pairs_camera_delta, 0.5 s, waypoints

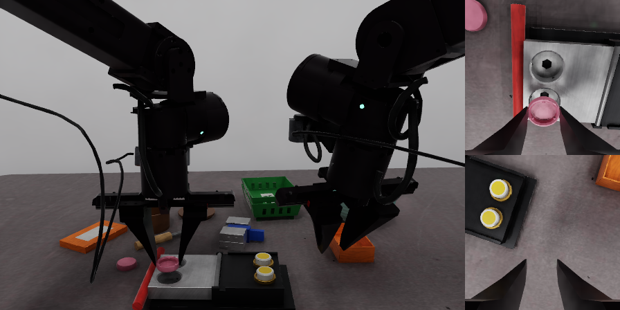R 121 105 483, -11 85 51, 95 -5 29, 28. L -83 130 521, 0 97 23, 100 -1 4, 29. Camera 307, 0 -97 -23

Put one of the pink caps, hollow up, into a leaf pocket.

R: rotation rx=+0.0 ry=-0.1 rz=+0.0 grip=+1 | L: position x=+2 y=+11 z=+1 rotation rx=+0.9 ry=-0.1 rz=+0.6 grip=-2
